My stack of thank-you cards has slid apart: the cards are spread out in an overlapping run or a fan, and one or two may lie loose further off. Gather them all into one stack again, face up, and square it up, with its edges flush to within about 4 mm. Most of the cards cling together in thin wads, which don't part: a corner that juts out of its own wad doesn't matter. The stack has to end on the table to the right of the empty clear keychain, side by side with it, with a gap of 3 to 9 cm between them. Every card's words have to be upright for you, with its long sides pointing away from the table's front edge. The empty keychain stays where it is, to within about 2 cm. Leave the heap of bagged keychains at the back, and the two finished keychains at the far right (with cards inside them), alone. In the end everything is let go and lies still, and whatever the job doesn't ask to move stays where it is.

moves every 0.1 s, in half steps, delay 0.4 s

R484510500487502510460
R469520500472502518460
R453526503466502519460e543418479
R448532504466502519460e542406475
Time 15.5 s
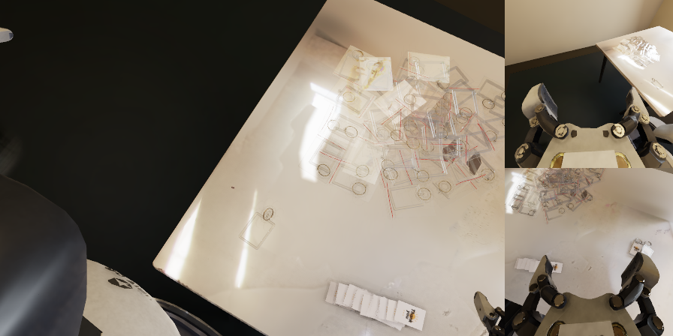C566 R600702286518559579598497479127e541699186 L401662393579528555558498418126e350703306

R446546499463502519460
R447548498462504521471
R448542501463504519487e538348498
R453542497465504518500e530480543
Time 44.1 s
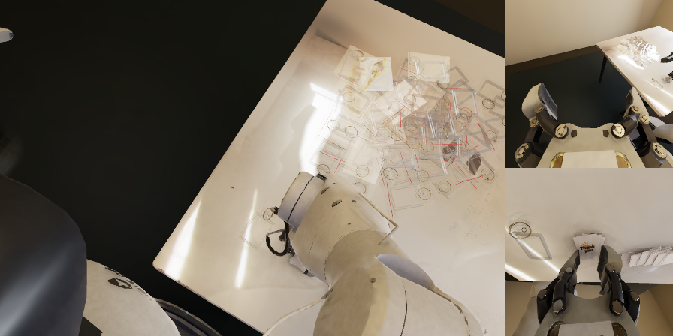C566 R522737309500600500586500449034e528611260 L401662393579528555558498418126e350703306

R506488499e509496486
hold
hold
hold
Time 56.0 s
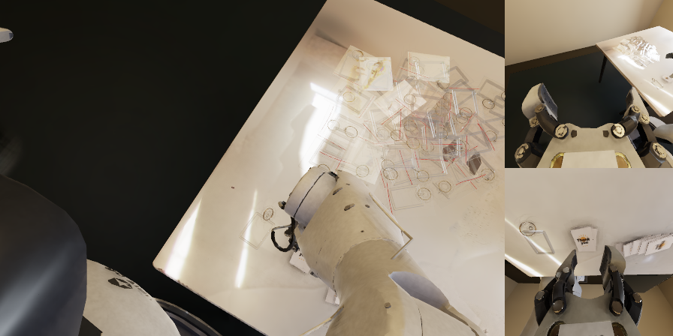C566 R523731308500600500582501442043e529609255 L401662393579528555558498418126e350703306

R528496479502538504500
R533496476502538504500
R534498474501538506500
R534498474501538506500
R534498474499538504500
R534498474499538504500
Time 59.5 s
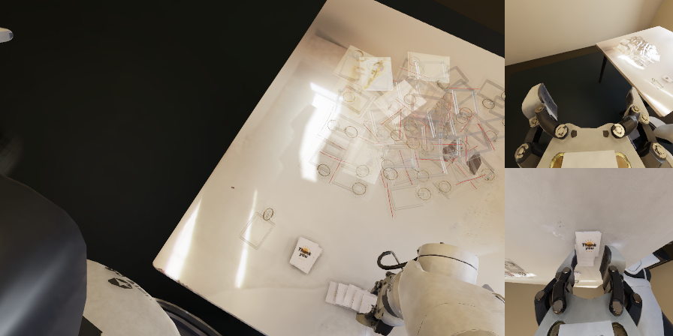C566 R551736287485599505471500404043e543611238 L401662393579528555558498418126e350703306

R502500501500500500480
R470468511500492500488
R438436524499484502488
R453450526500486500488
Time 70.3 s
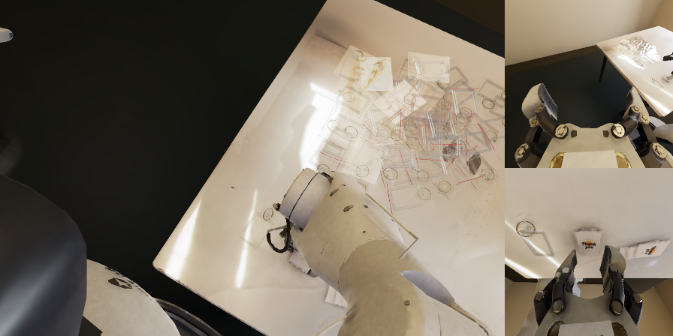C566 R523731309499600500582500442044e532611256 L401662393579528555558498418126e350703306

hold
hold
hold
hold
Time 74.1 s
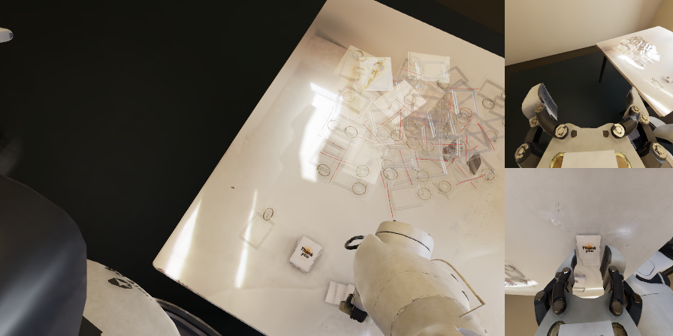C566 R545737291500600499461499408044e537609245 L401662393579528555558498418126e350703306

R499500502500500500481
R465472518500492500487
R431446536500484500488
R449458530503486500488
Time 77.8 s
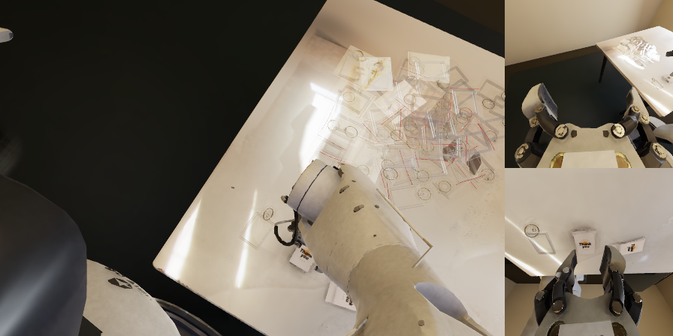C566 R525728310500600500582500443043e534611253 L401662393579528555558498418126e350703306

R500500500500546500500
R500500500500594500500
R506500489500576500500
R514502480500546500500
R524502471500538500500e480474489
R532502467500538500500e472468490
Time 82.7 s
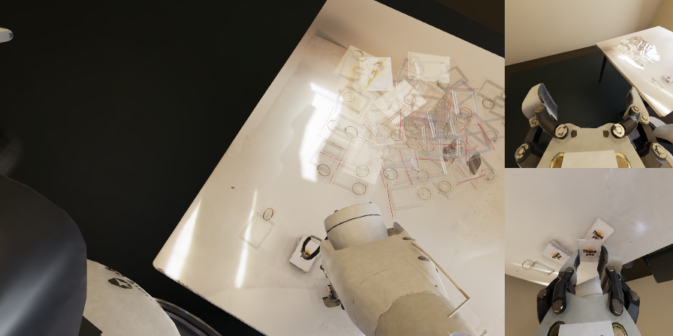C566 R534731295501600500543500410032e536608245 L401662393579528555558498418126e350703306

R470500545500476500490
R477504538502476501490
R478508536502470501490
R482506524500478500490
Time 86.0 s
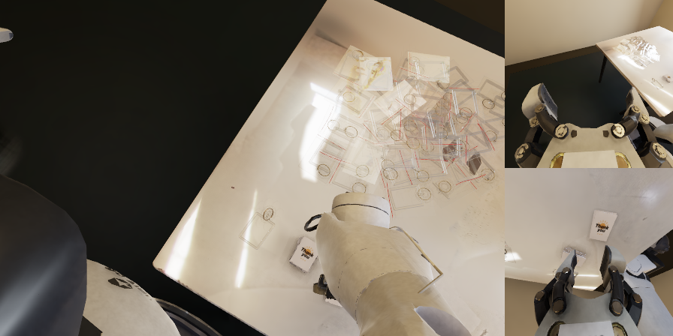C566 R533730298500600501482501402044e531605248 L401662393579528555558498418126e350703306

R510504488500512500500
R510504488500512500500
R510504488500512500500
R508502491500510500500
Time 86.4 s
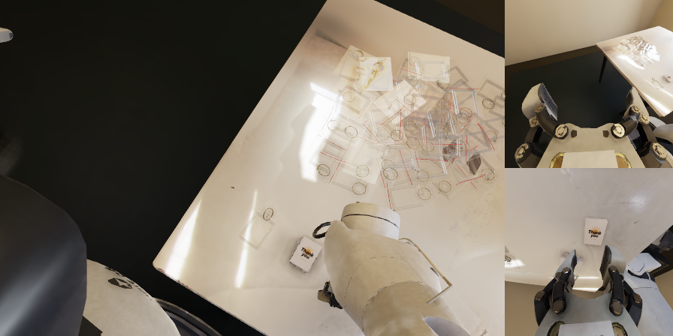C566 R535730295500600500475500403044e531605246 L401662393579528555558498418126e350703306

R507502495
R504500498
hold
hold
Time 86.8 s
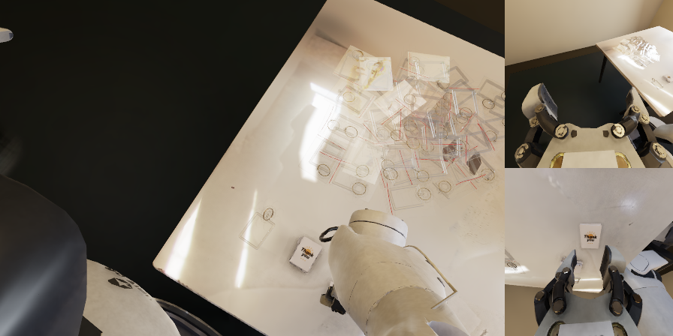C566 R536731293500600500468500405044e532604245 L401662393579528555558498418126e350703306

hold
R507520498
R508538496
R504530495
R503518497
R506516499497498500500
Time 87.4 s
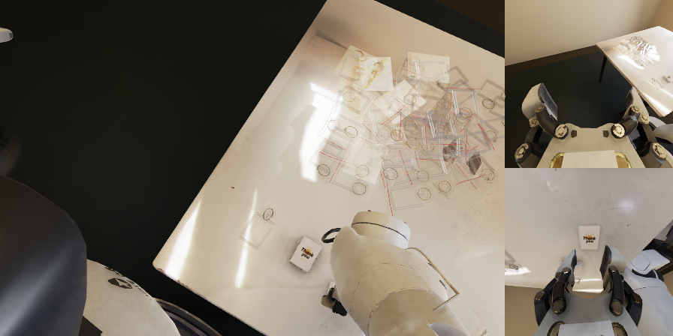C566 R537732293500600501467501405044e532605246 L401662393579528555558498418126e350703306

R504516498e520516501
R504512498e521514494
R500506500502500501494
R500502500502500501494
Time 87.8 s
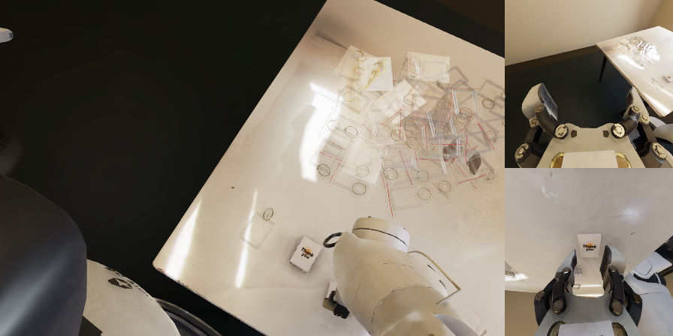C566 R538737292500600500468500405044e535608247 L401662393579528555558498418126e350703306

R500500500500500500477
R500500500500500500481
R493478505500492500488
R488454511500484500488
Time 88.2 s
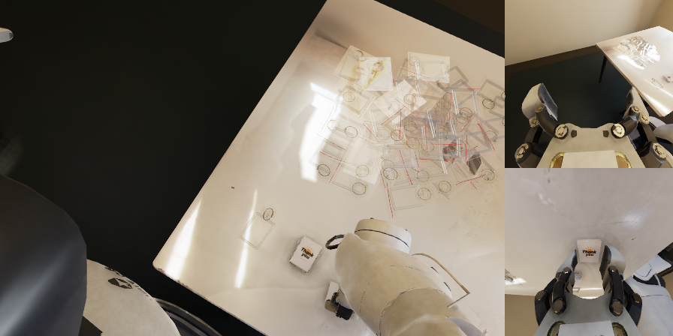C566 R539738292500600500468500405039e537609247 L401662393579528555558498418126e350703306

R491464514500488500488e497488482
R496486507e505498491
hold
hold
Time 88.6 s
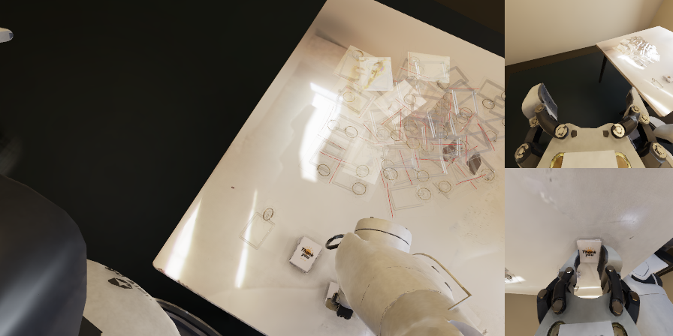C566 R538734292500600499472499404033e536609246 L401662393579528555558498418126e350703306

hold
R499492502500482500490
R499482502500468500490
R497484503502434501490
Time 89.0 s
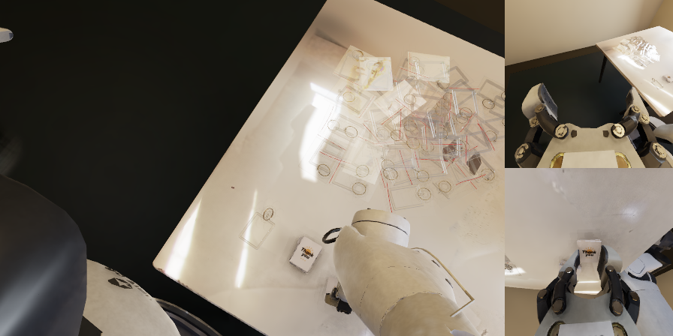C566 R538733293500600499474499403032e537607243 L401662393579528555558498418126e350703306

R499492504502402501490
R493500502500388503490
R494502501500378503490
R478500521499404502490e487498525
R462498536497432500490e476498548
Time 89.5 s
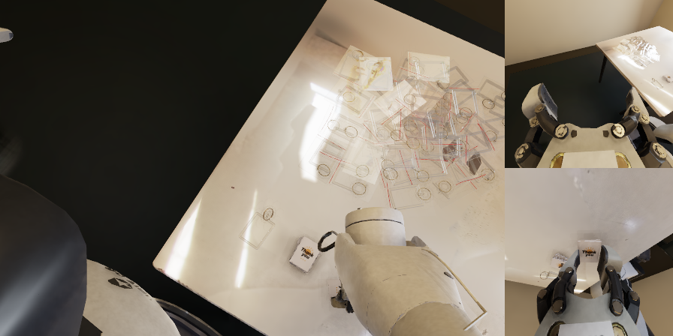C566 R539730294501600500517499401032e539608241 L401662393579528555558498418126e350703306

R452498551499464502490
R453500557500478500490
R458500551500482500490
R460502545500478500490
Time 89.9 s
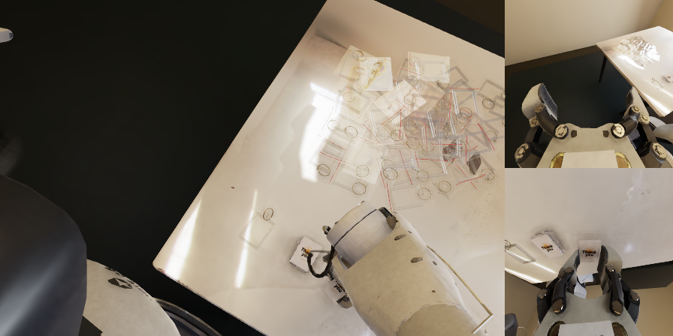C566 R535730298500600500571500429032e540610243 L401662393579528555558498418126e350703306

R467504540500476500490
R474504528500482500490
R489510514500492500490
R496516502
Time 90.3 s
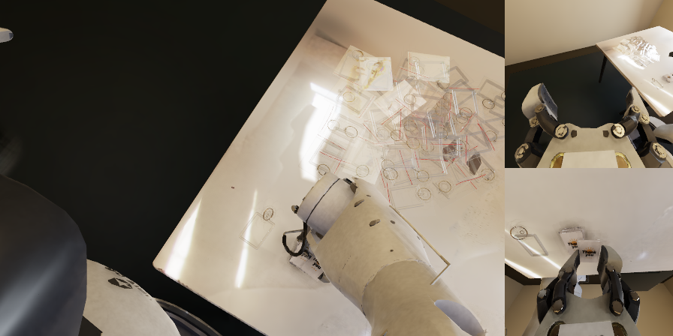C566 R526730308500600500581500441032e536611252 L401662393579528555558498418126e350703306

R498514499
R500510500
R500506500500500500514
R500502500500500500513e507506498
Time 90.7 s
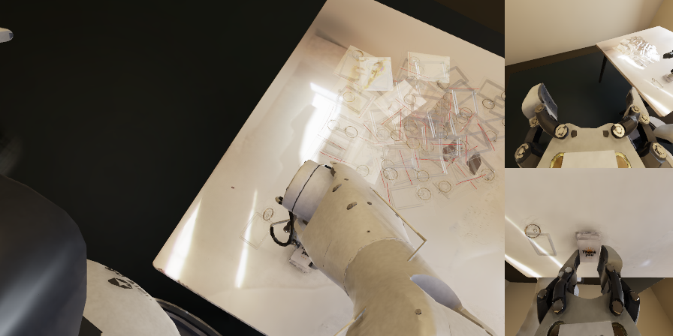C566 R523732311500600500585500447032e534613256 L401662393579528555558498418126e350703306

R498478496500500500510
R495456493
R497464497
R500486500
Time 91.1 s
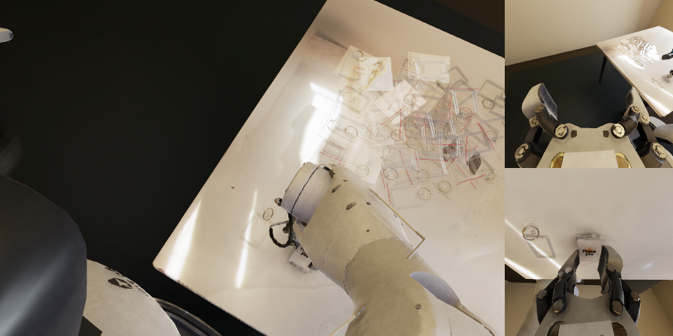C566 R523733311501600500585499447043e534613256 L401662393579528555558498418126e350703306

hold
hold
hold
hold
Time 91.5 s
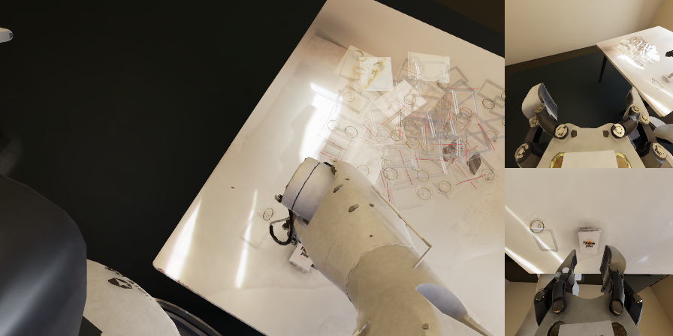C566 R523727311501600501585500447044e534611253 L401662393579528555558498418126e350703306

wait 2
R497470495500500500540
R492440488500500500540
R489422485502500501540
R484420479502500501540
R487440484501500498539
R489462491501500498525
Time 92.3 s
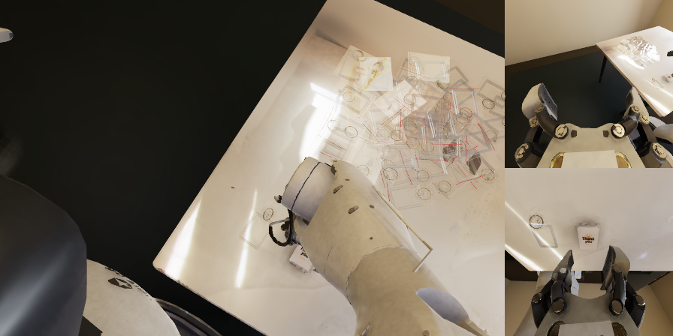C566 R522722309500600499585499447075e533608250 L401662393579528555558498418126e350703306

R494484495500500500510
R498494499
Re508504496
hold
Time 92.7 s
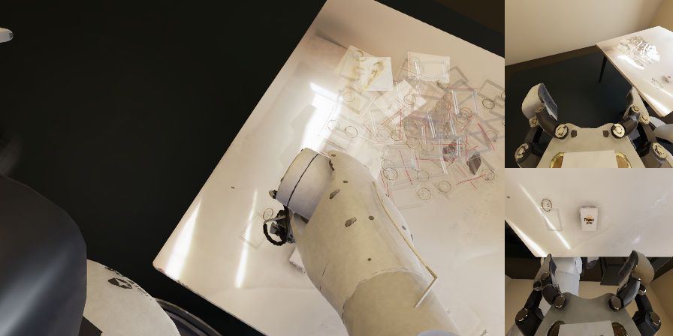C566 R520710305500600500585500447124e530602242 L401662393579528555558498418126e350703306

hold
hold
hold
hold
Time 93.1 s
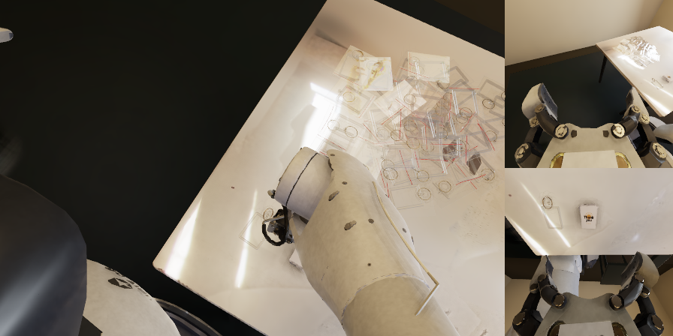C566 R520709305500600500585500447126e530601241 L401662393579528555558498418126e350703306

hold
hold
hold
hold
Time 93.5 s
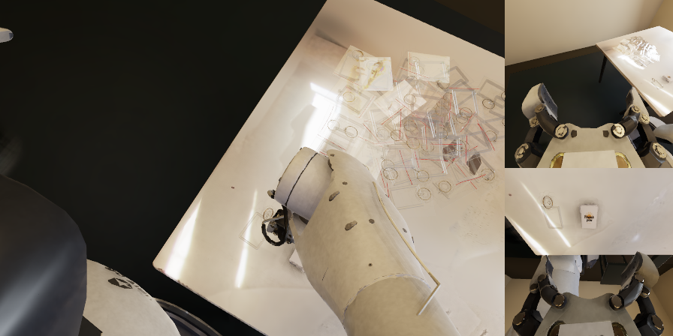C566 R520709305500600500585500447126e530602241 L401662393579528555558498418126e350703306

hold
hold
hold
hold
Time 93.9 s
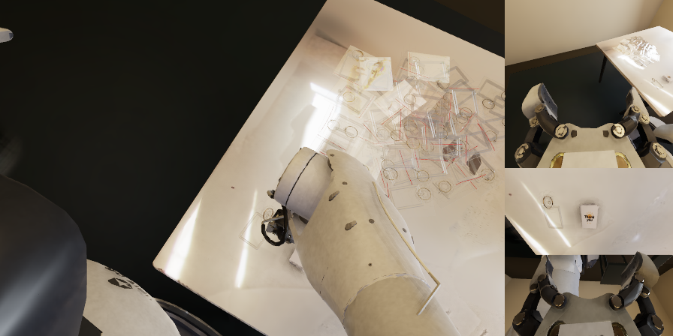C566 R519709305500600500585500447126e530602241 L401662393579528555558498418126e350703306

hold
hold
hold
hold
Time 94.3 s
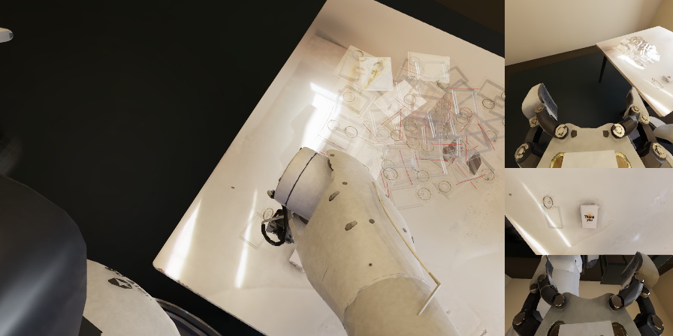C566 R519709305500600500585500447126e531602241 L401662393579528555558498418126e350703306

done
